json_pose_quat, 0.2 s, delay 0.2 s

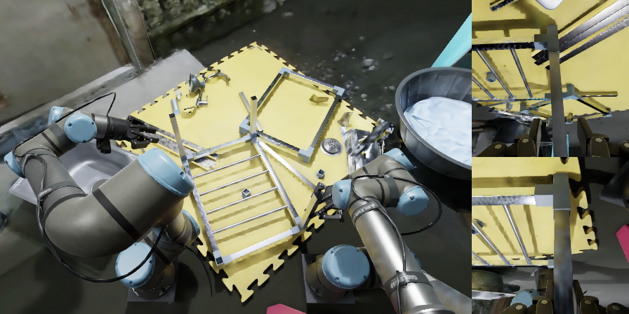R 170 -232 197, -28 71 -64, -93 -37 0, 21. L 443 315 253, 27 -71 -65, 93 36 1, 42. Camera -161 -1 1072, 53 2 -85, 1 -100 -1
{"right": {"position": [0.170, -0.232, 0.197], "rotation": [0.239, -0.750, 0.507, 0.351], "gripper": 0.021}, "left": {"position": [0.443, 0.315, 0.253], "rotation": [0.347, 0.516, 0.746, -0.237], "gripper": 0.042}}

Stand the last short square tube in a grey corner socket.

{"right": {"position": [0.170, -0.232, 0.190], "rotation": [0.240, -0.750, 0.507, 0.351], "gripper": 0.000}}
